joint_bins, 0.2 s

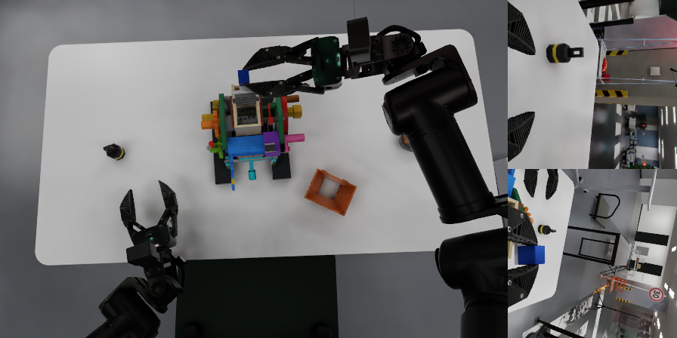R joints -53 -26 42 -65 -29 -2 72, 555 0 284, -1 97 -25, 98 6 18, 24. L joints 12 42 -46 -101 28 -25 61, 391 264 45, 94 27 -21, 28 -96 0, 70. Camera 284 -8 867, 17 1 -99, -3 -100 -1

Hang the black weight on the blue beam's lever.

128 128 128 128 128 128 128 29 127 134 134 132 142 125 121 189
